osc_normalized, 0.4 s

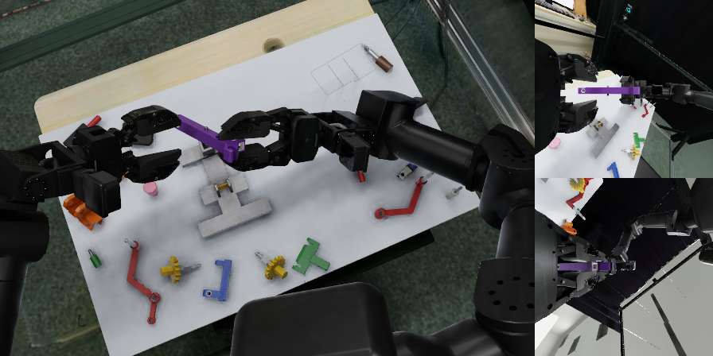R 420 -17 245, 10 92 37, 66 -34 67, 20. L 465 55 236, 10 -85 -52, -66 34 -67, 44. Camera 131 40 1046, 25 -12 -96, -39 -92 1

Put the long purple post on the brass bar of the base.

[0.000, 0.000, 0.000, 0.000, 0.000, 0.000, 1.00, 0.004, -0.039, -0.027, 0.000, 0.000, 0.000, 0.17]
